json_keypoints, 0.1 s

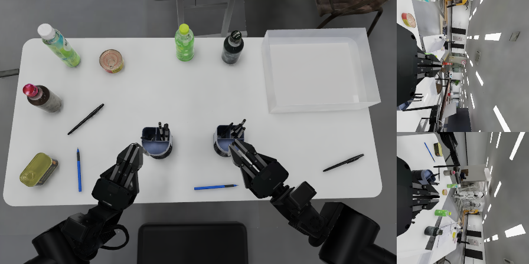R 394 -102 257, 77 63 -9, 63 -77 2, 11. L 390 125 278, 87 -44 23, -46 -88 4, 8. Camera 302 6 847, 22 -4 -98, -4 -100 3
{"right": {"points": [301.4, -178.1, 268.0, 384.2, -90.5, 256.7, 403.8, -114.4, 257.4]}, "left": {"points": [286.0, 178.6, 250.0, 383.4, 113.1, 278.2, 396.3, 137.6, 277.1]}}

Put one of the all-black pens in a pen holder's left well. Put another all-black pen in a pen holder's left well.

{"right": {"points": [303.4, -171.3, 268.6, 390.4, -88.6, 259.6, 403.0, -104.2, 259.8]}, "left": {"points": [286.1, 178.7, 249.7, 385.4, 116.6, 277.8, 394.7, 134.3, 276.9]}}
